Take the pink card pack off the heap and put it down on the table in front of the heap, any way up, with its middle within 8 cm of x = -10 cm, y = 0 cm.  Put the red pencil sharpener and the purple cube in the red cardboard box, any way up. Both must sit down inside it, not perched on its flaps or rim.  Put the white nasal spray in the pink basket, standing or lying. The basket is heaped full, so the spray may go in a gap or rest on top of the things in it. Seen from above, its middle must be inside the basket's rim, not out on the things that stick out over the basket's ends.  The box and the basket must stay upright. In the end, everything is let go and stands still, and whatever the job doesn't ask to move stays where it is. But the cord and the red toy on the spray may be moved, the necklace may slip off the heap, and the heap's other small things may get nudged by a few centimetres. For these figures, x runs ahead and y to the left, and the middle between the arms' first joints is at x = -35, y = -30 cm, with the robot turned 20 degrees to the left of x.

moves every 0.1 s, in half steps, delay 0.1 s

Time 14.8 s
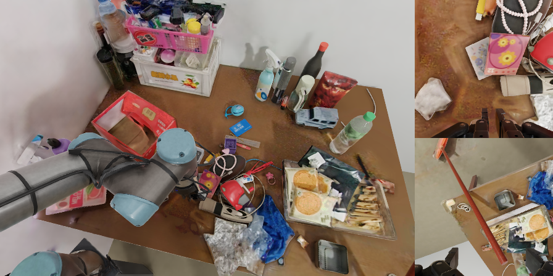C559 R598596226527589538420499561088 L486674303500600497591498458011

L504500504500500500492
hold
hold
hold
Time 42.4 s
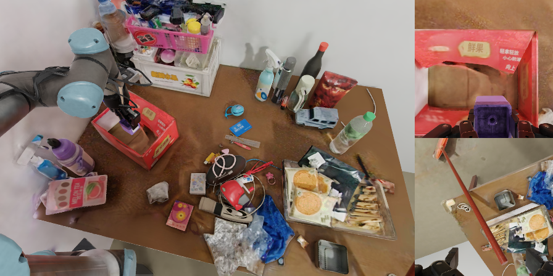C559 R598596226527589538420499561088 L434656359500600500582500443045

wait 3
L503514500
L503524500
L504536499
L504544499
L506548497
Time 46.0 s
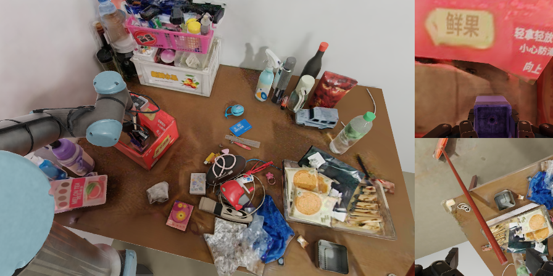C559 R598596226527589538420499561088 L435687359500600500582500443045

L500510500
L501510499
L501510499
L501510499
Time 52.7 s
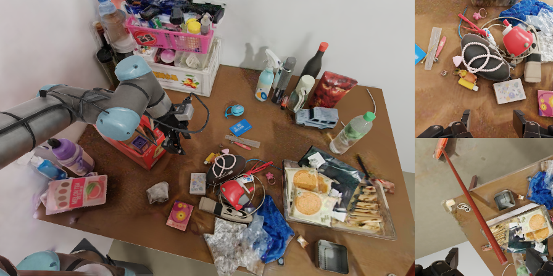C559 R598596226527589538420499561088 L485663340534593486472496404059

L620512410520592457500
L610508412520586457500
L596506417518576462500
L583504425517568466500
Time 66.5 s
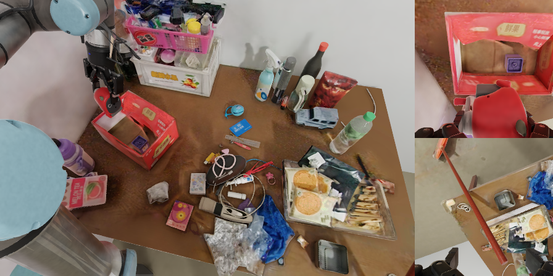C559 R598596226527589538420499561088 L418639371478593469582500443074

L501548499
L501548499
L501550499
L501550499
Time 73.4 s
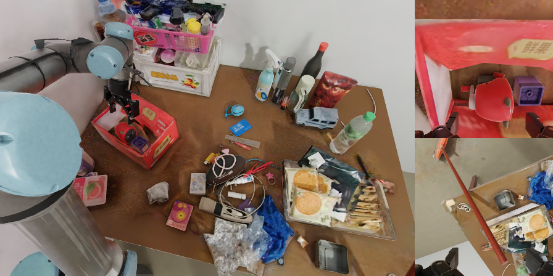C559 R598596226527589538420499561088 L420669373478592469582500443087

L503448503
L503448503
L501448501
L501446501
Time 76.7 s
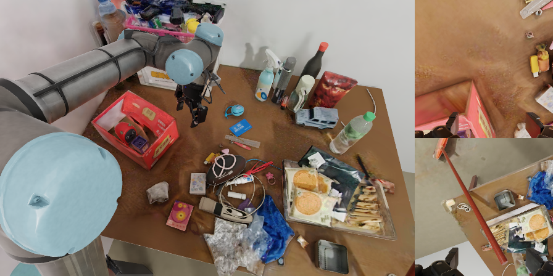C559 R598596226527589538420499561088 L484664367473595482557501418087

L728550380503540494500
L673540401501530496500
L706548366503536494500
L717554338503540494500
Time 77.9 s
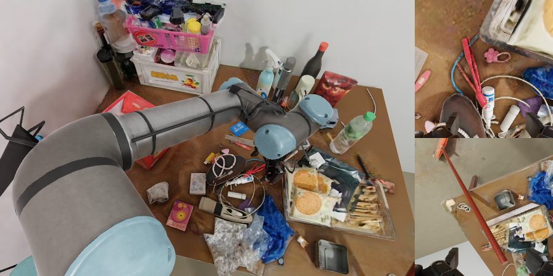C559 R598596226527589538420499561088 L543677327475597494523500403087

L507506493
L501506496
L500506497
L500504497
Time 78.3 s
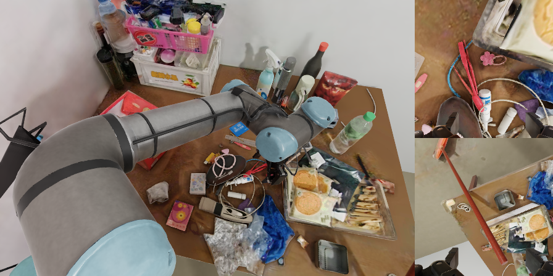C559 R598596226527589538420499561088 L544678326475597494522500402087

L500504497
L500504497
L500504497
L500504497
L500504497
L499504499
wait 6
L506510500500500500460
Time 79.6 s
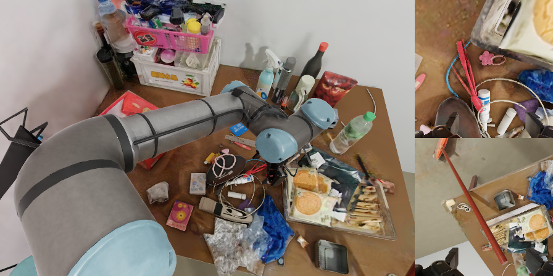C559 R598596226527589538420499561088 L544678325475597494522500402087

L510522499500498500460
L513532499500498500460
L514534497
L516538496500498500463
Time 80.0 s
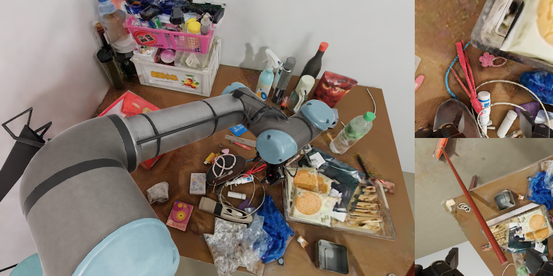C559 R598596226527589538420499561088 L545681325475597494522500403060

L516540496500498500478
L516544496500498500491
L516540496500498500491
L513542496
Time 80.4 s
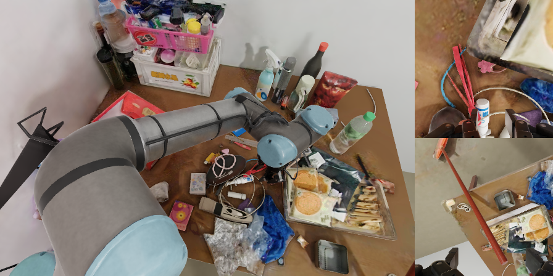C559 R598596226527589538420499561088 L546686325475597494523500403038

L511544497
L508544497
L506546497
L503546497
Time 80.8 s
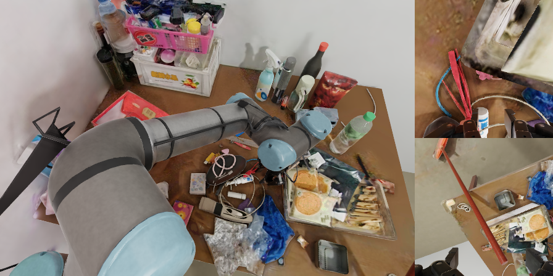C559 R598596226527589538420499561088 L547691325475597494524500403038

L501544499
L501534499
L497526506
L494518511
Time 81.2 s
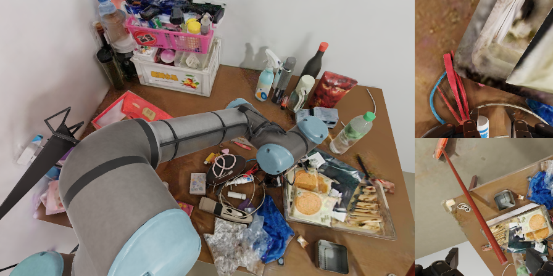C559 R598596226527589538420499561088 L548695325475597494524500403038

L493514516
L489510520
L487508518
L485506516
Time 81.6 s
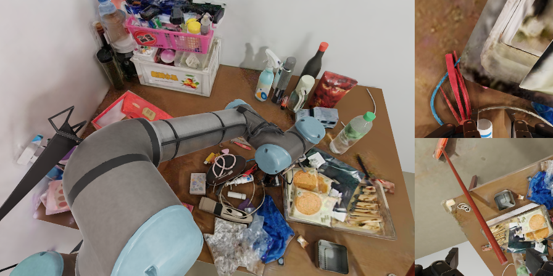C559 R598596226527589538420499561088 L547697327475597494524500403038

L486504514
L486502509
L484500504
L486500500
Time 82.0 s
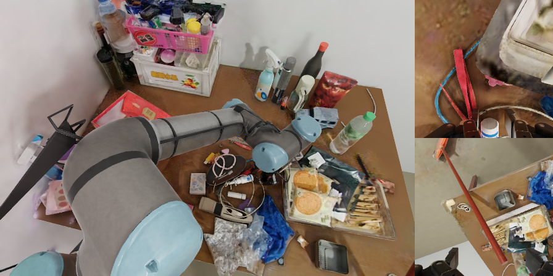C559 R598596226527589538420499561088 L545698328475597494524500403038

L486498500
L487498499
L487498499
L490498499
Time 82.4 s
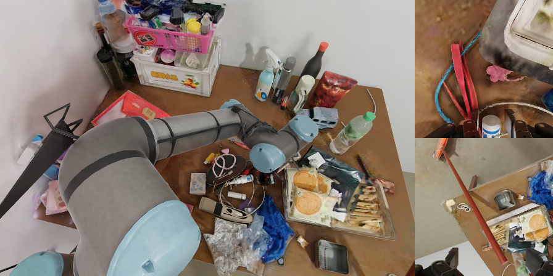C559 R598596226527589538420499561088 L543698328475597494524500403038

L490498499
L493498499
L493496499
L493496499
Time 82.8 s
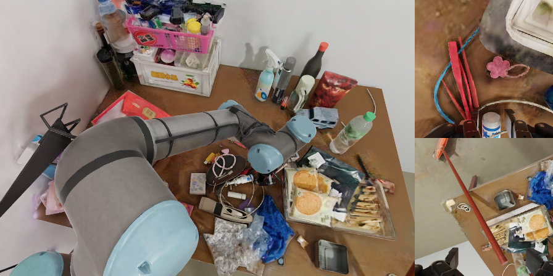C559 R598596226527589538420499561088 L542699328475597494524500403038

L493496499
L493496499
L493498499
L493498499
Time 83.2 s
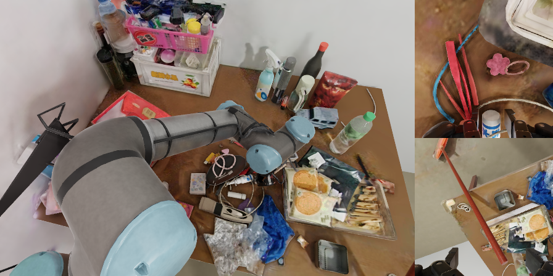C559 R598596226527589538420499561088 L541699327475597494524500403038

L493498499
L492498500
L493496499
L494496500
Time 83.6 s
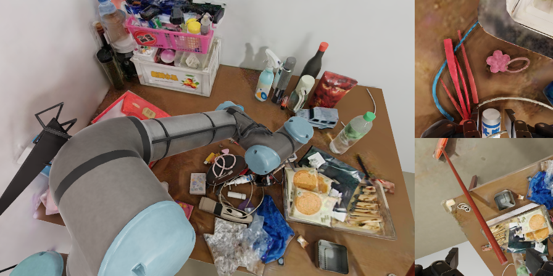C559 R598596226527589538420499561088 L540699327475597494524500403038

L497496500
L499496501
hold
hold
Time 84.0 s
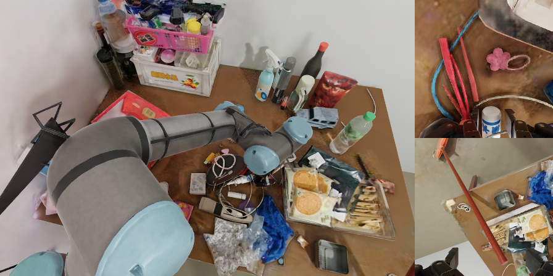C559 R598596226527589538420499561088 L540699327475597494524500403038

hold
hold
hold
hold
L501500499500500500462
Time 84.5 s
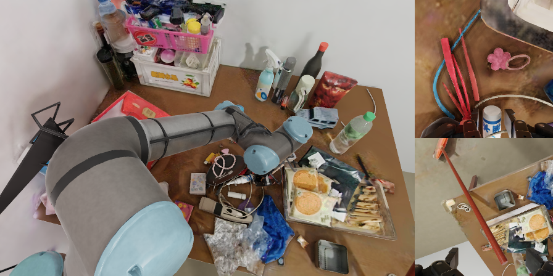C559 R598596226527589538420499561088 L540698327475597494524500403038

L501500499500500500462
L501500499500500500462
hold
L503500500500500500474
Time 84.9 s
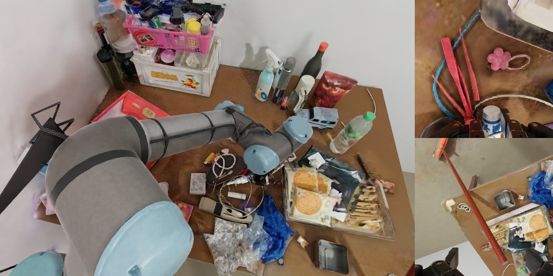C559 R598596226527589538420499561088 L540698327475597494524500403025

L503500500500500500475
L513494501500500500475
L521490504
L531486505
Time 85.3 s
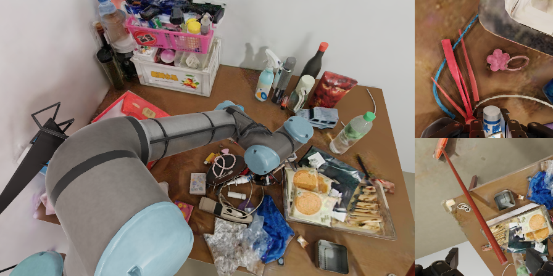C559 R598596226527589538420499561088 L541697327475597494524500403025

L530488504
L534486505501498490490
L537484505504498479490
L535486507506500475490
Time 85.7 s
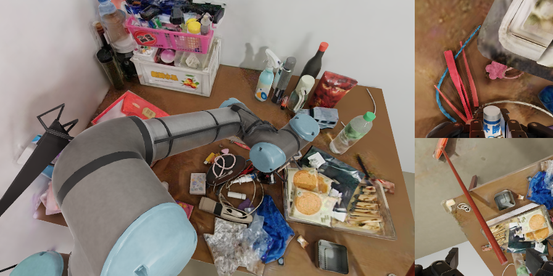C559 R598596226527589538420499561088 L545696328477597494524500403025

L537480508508500466490
L535476510510500462490
L535476510510500462490
L534472511510500462490
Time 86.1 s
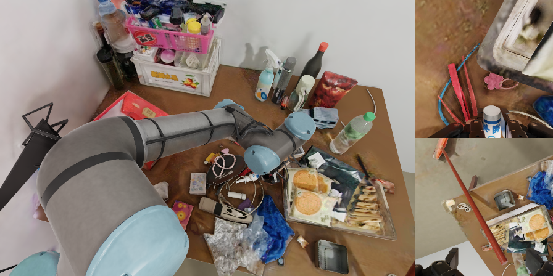C559 R598596226527589538420499561088 L549693329491600498524500403025

L534470511510500462490
L534468511508500463490
L527472510507500470490
L524470510507500473490
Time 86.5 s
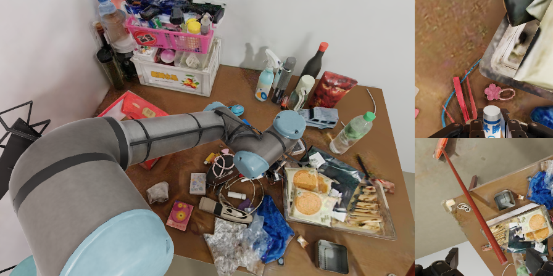C559 R598596226527589538420499561088 L554690330506600502524500403025

L521466510506500475490
L521462510507500473490
L520464508506500477490
L517462508504500482490
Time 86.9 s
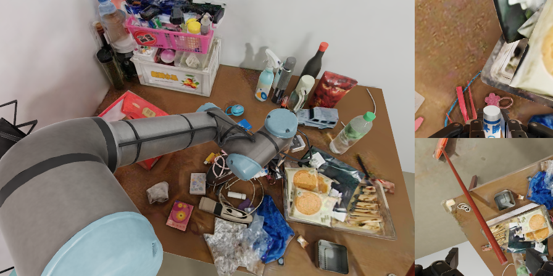C559 R598596226527589538420499561088 L556686331516599504524500403025

L513460507503500486490
L513456507503500489490
L510454507503500491490
L510454507501500493490
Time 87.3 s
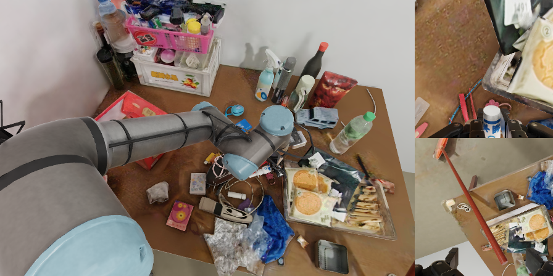C559 R598596226527589538420499561088 L558681332522597505524500403025

L510456507
L509454506
L509454506
L506452506
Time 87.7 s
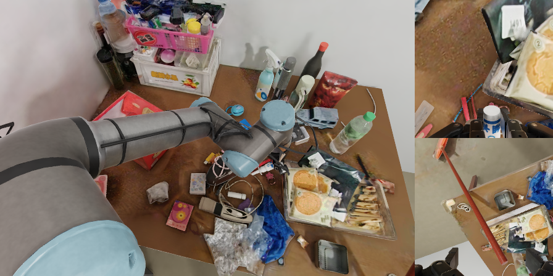C559 R598596226527589538420499561088 L559676332525597506524500403025

L506452506
L506450506
L506450506
L507450504
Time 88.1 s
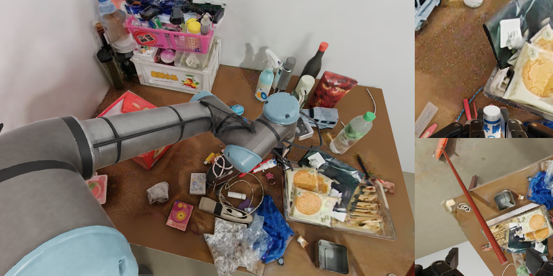C559 R598596226527589538420499561088 L560670333525597506524500403025

L506458503
L503470503
L501480501
L501490501
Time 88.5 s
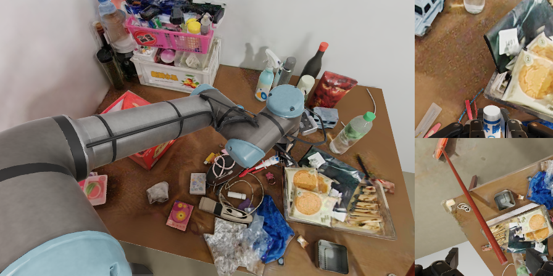C559 R598596226527589538420499561088 L561666333525597506524500403025

L501494501
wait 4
L499500501
L496498507503504500490
L493494516503506500490
L489490528506512500490
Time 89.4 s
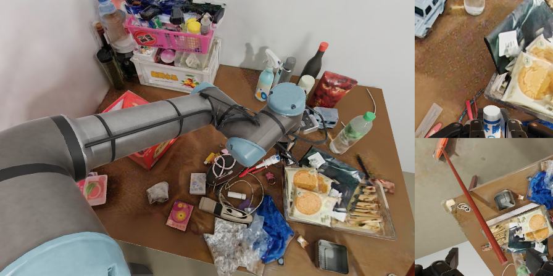C559 R598596226527589538420499561088 L561664333525597506523500403025

L485484541507516501490
L479478552510520501490
L473474564511524503490
L468470575513528501490
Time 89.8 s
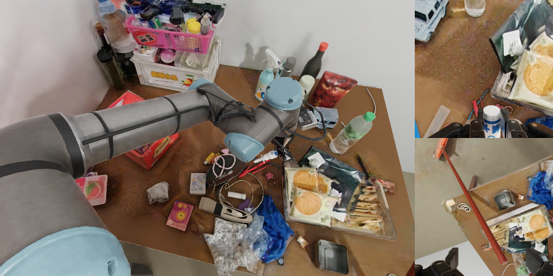C559 R598596226527589538420499561088 L559663337525597507518502402025

L461466585516532501490
L454462595517538503490
L448458604518542504490
L441454611520544506490
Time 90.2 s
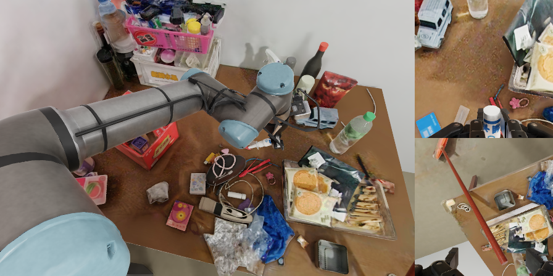C559 R598596226527589538420499561088 L554658349525596510503509400025

L434450615521548507490
L426446621523550508490
L419444625524552510490
L413442628526554511490
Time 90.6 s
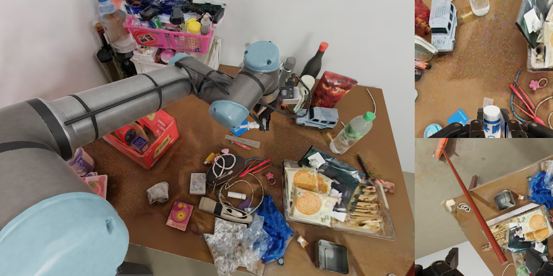C559 R598596226527589538420499561088 L547652362525596513483518403025

L406438629527556513490
L399436631527558513490
L390434631527560515490
L383434629527560515490
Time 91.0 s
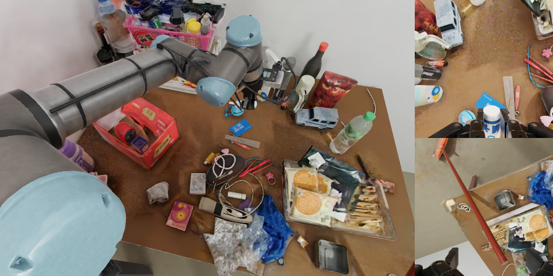C559 R598596226527589538420499561088 L537646376524595517463526411025

L378432627527562518490
L372432624527562518490
L366430621527562521490
L362430617526562522490
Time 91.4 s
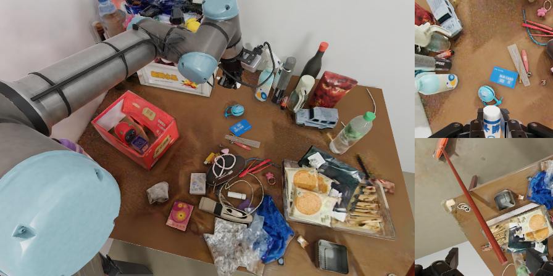C559 R598596226527589538420499561088 L523638391523595522440532427025

L359430611527560524490
L356430605526560525490
L355430601526560525490
L353432594523558525490
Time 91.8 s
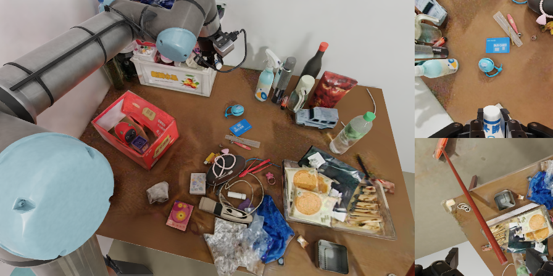C559 R598596226527589538420499561088 L507630405520594527421532448025

L355432587521558527490
L356434580520556528490
L358436573519554527490
L360438567519552527490
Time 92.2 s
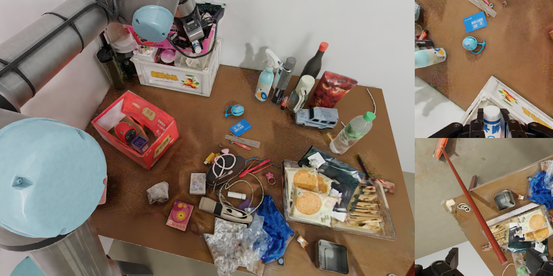C559 R598596226527589538420499561088 L490622416517593531408526472025

L365442560517550525490
L370444554514546525490
L377448547514544525490
L384452540513540524490
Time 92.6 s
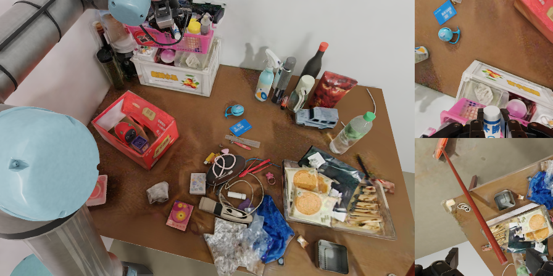C559 R598596226527589538420499561088 L474615423514593535402517494025

L393456535511536523490
L403460530509534520490
L412464526507530518490
L424468520507526516490
